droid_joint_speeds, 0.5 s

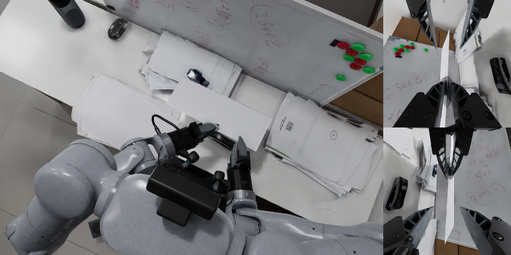R joints -33 -32 -52 -138 8 56 -71, 244 -79 217, 87 39 -31, 34 0 94, 52. L joints 139 -72 -73 -132 82 -13 -9, 267 6 212, 75 -60 -28, -34 1 -94, 9. Camera 89 -1 1148, 15 7 -99, 43 -90 0

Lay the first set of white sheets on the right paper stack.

[0.02, -0.06, 0.07, 0.05, 0.06, -0.02, 0.05, 0.37, 0.00, 0.00, 0.00, 0.00, 0.00, 0.00, 0.00, 1.00]
